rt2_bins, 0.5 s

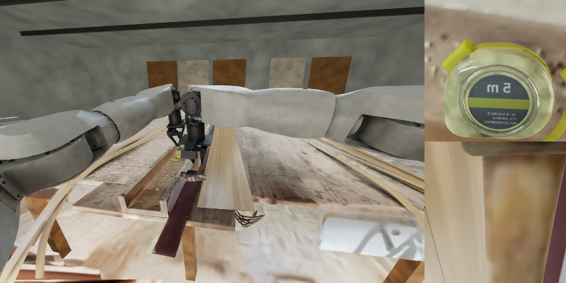R 602 108 97, 14 -2 -99, 14 99 0, 26. L 803 217 104, 7 -8 -99, -100 -5 -7, 89. Base. Camera 143 61 341, 94 -1 -35, -1 -100 0

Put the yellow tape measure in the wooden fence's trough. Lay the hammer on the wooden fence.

0 116 175 130 129 128 130 255 128 172 135 127 119 128 1 128 128 128
